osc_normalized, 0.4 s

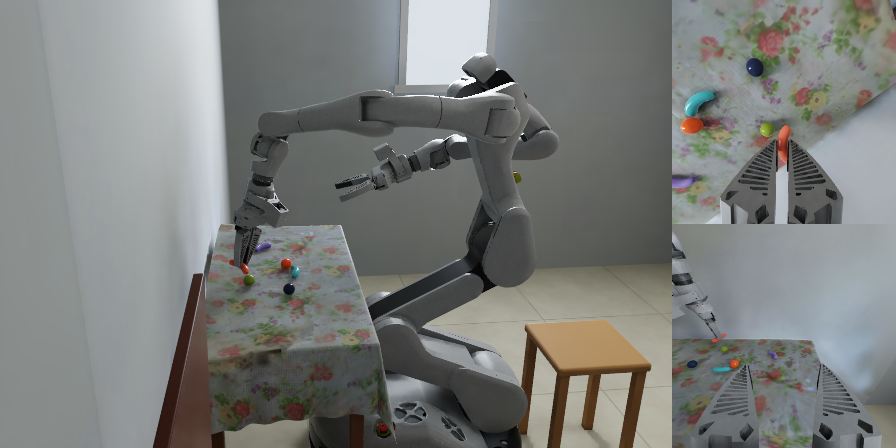R 358 -258 172, 93 0 -36, 1 -100 1, 119. L 669 74 82, 27 -4 -96, 61 78 14, 18. Camera 573 1787 811, -9 -93 -34, -100 10 0

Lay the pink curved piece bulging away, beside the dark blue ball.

[0.000, 0.000, 0.000, 0.000, 0.000, 0.000, -0.98, -0.086, 0.001, 0.006, -0.125, 0.050, 0.439, 0.78]
